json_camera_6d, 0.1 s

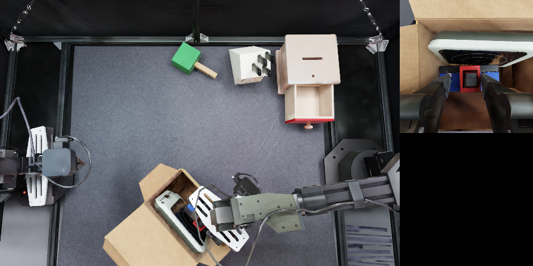R 9 226 676, -28 39 88, -68 -72 10, 38. L -273 72 625, 44 10 89, -9 -98 16, 0. Camera 857, 0 -14 -99
{"right": {"position": [0.009, 0.226, 0.676], "rotation": [-0.674, 0.574, -0.465, -0.685, -0.722, 0.101], "gripper": 0.038}, "left": {"position": [-0.273, 0.072, 0.625], "rotation": [-0.891, 0.153, 0.427, -0.095, -0.983, 0.156], "gripper": 0.000}}

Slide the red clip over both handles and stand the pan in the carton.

{"right": {"position": [0.020, 0.213, 0.652], "rotation": [-0.676, 0.579, -0.455, -0.685, -0.721, 0.100], "gripper": 0.039}, "left": {"position": [-0.271, 0.070, 0.625], "rotation": [-0.892, 0.155, 0.425, -0.099, -0.984, 0.151], "gripper": 0.000}}
